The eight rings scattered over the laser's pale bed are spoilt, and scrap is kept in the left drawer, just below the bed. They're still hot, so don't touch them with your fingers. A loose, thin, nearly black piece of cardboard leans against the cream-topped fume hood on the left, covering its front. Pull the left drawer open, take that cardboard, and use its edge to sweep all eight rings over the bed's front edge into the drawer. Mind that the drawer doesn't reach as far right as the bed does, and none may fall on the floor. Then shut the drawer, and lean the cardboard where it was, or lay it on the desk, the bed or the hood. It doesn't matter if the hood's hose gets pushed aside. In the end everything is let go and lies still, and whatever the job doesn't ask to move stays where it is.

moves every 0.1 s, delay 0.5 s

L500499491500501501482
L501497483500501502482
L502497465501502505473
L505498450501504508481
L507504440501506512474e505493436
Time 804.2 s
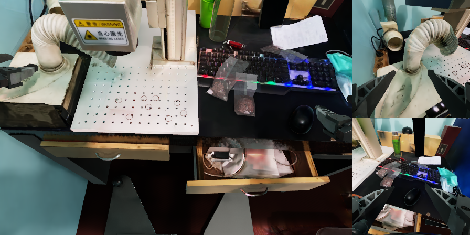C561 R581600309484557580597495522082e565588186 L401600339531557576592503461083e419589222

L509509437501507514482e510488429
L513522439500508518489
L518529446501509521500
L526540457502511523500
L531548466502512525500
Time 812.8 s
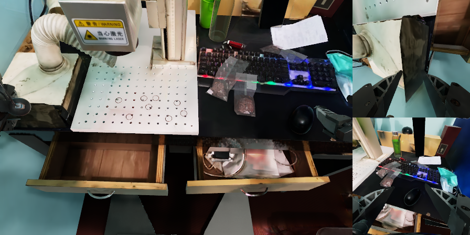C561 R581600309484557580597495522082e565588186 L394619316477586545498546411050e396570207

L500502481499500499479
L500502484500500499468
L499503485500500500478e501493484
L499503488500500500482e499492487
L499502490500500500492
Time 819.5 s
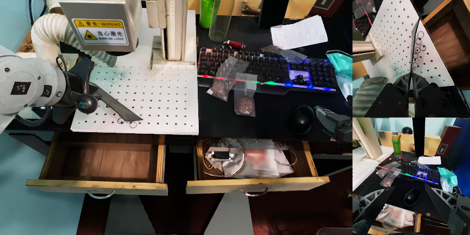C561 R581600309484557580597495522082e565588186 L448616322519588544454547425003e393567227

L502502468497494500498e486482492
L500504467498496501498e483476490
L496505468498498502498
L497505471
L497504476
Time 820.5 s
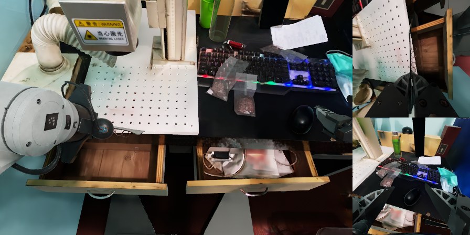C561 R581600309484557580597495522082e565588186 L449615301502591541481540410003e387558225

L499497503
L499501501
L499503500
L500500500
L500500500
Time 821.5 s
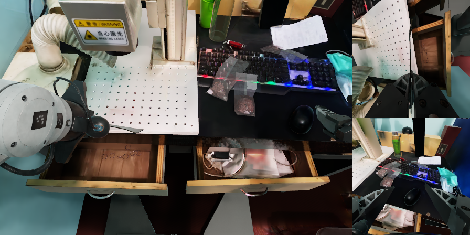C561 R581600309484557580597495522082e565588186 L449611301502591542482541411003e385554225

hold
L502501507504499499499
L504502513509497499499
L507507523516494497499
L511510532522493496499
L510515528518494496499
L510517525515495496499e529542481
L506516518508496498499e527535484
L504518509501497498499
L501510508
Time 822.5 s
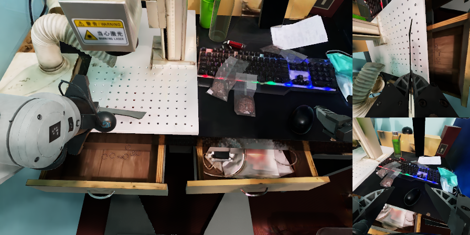C561 R581600309484557580597495522082e565588186 L451611314501577564489564424003e389561222

L500506505
L500503502500500500516e509508493
L500502500500500500516e509509490
L499505496499499499522
L498507495499500499512
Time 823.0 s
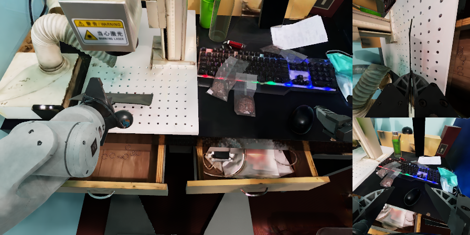C561 R581600309484557580597495522082e565588186 L454618322500567574495574433003e398574217

L498510493500500500510
L498514491500499500505e507504485
L499516489e508505483
L498516489
L497511485
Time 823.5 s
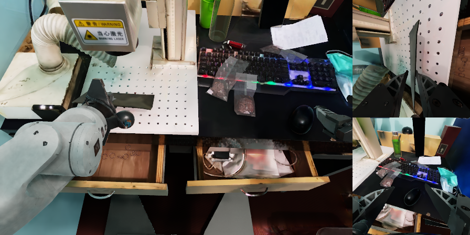C561 R581600309484557580597495522082e565588186 L454619322500567574495574433025e401577214

L497506480
L498503482
L498503485e502497484
L497501492e504500489
L499502496
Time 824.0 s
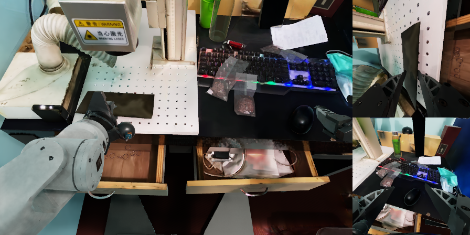C561 R581600309484557580597495522082e565588186 L454625318500566575495575434032e403577208

hold
hold
hold
L498503490500499500493
L497506480501499500493
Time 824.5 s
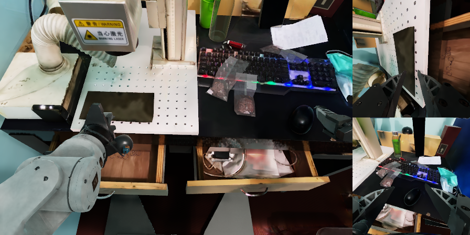C561 R581600309484557580597495522082e565588186 L453626312500566575495575434032e403575201

L496514460502499499487
L494520446502498499490
L491531434500498499488e508467445
L489534433501499499492e511464448
L485539431500500499488
L485539433500501499492
L484541447
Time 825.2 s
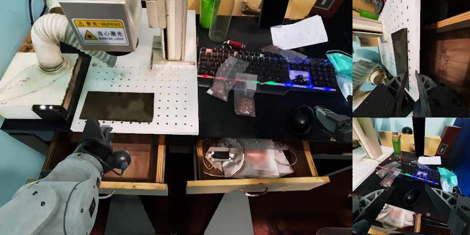C561 R581600309484557580597495522082e565588186 L452628302499562578497578438019e403570192

L486544461499500500500
L491536487
L493529504
L497513523
L499505529
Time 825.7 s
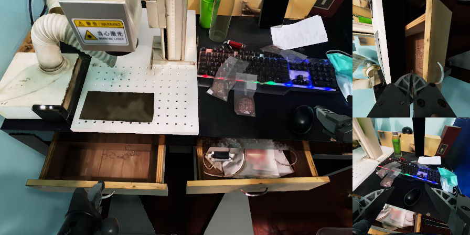C561 R581600309484557580597495522082e565588186 L447644272502558582498582442000e407556172

L501500540
L502500548
L501495558
L501494560
L501494549
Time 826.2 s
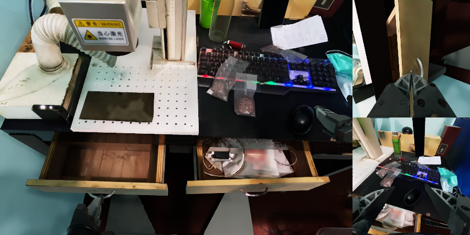C561 R581600309484557580597495522082e565588186 L443658270502559581498581441000e410562173

L500494539
L501497524
L500497515
L500498507
L500499504
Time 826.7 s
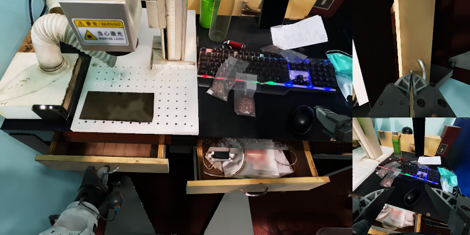C561 R581600309484557580597495522082e565588186 L444660292502559580498580441000e411573183

L500499502
L500499502
L500499502
L500499502
L500499502
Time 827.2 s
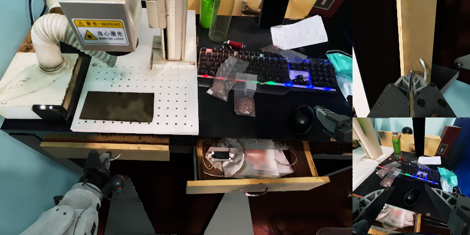C561 R581600309484557580597495522082e565588186 L444659301502559581498581442000e412576188

L500499501
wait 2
L500497496500500500514
L500495491500500500509
L499491480500500500537
L498489471499500500531
L498485464498500500538
L498481463499500501523
L499486470498500501511
L499492478
L498496489
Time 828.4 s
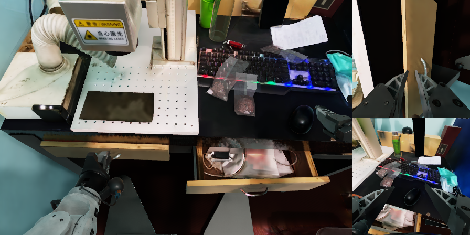C561 R581600309484557580597495522082e565588186 L444655297502557582499582443030e410574185

L499501494
L499502497
L499502497
L499502497
L499502497
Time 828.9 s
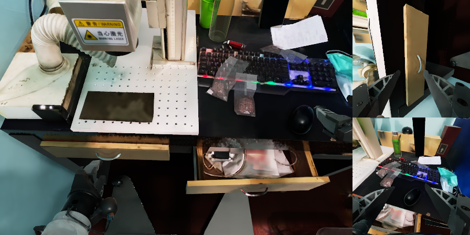C561 R581600309484557580597495522082e565588186 L444647285502558582499582442060e407563177

L499501498
hold
hold
hold
hold
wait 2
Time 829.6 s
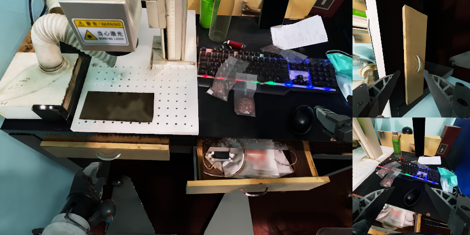C561 R581600309484557580597495522082e565588186 L444647284502558581499581442060e407562177

hold
hold
hold
hold
hold
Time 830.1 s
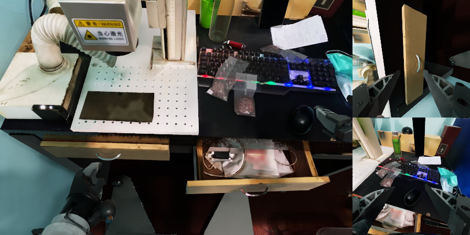C561 R581600309484557580597495522082e565588186 L444647284502558581499581442060e407562177

hold
hold
hold
hold
hold
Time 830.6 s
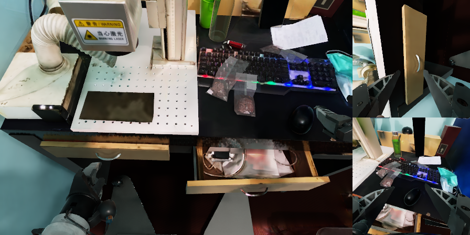C561 R581600309484557580597495522082e565588186 L444647284502558581499581442060e407562177

done
